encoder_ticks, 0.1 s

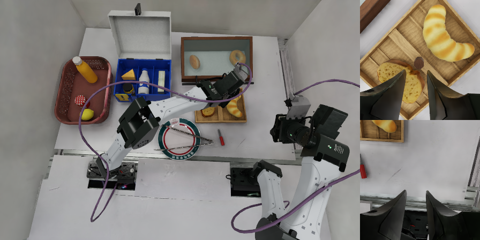R joints -24 43 50 -64 -16 -25, 166 -342 185, 58 5 -81, 10 -99 2, 30. L joints -58 128 109 -29 -11 -12, 332 -160 110, 51 -44 -74, -65 -76 0, 29. Camera -26 25 839, 31 0 -95, 5 -100 2
1781,2534,2615,1316,1861,1764,30,1384,3502,3291,1721,1927,1910,29

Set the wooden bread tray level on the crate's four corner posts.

1784,2531,2615,1313,1862,1767,30,1386,3519,3279,1761,1933,1915,30
